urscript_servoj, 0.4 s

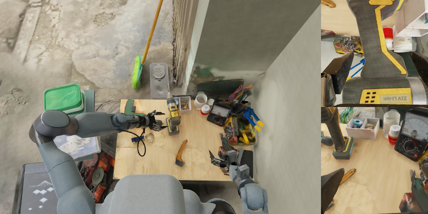R joints -126 64 70 136 35 -25 -24, 303 -322 227, 79 24 -57, 29 -96 -1, 101. L joints -28 -59 109 -91 100 19 -9, 481 -60 143, 22 -83 -52, 97 24 2, 76. Camera 57 -23 1326, 39 -1 -92, -1 -100 0
servoj([-2.2011, 1.1186, 1.2194, 2.3769, 0.6040, -0.4387, -0.4260]) # right
rq_move(0) # right
servoj([-0.4934, -1.0239, 1.8999, -1.5900, 1.7533, 0.3238, -0.1610]) # left
rq_move(63) # left

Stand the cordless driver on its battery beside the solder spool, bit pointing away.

servoj([-0.6047, -0.9824, 1.9142, -1.7342, 1.7076, 0.1482, -0.0914]) # left
rq_move(64) # left
